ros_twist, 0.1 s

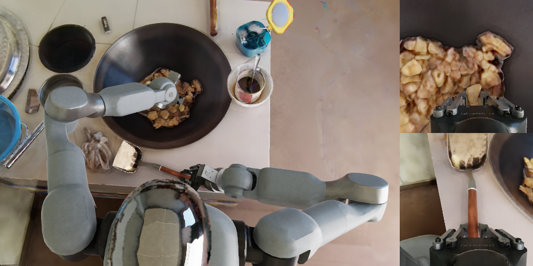R 224 25 21, 18 62 -76, 96 -29 0, 20. L 582 68 -108, 32 -13 -94, -38 -93 0, 25. Camera 4 -45 1211, 31 1 -95, 6 -100 1

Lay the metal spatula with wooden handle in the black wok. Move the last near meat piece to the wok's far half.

right_twist: {linear: {x: 0.000, y: 0.000, z: 0.000}, angular: {x: 0.00, y: 0.00, z: 0.00}}
right_gripper: {position: 0.000}
left_twist: {linear: {x: 0.070, y: 0.021, z: 0.102}, angular: {x: 0.00, y: 0.00, z: 0.00}}
left_gripper: {position: 0.017}
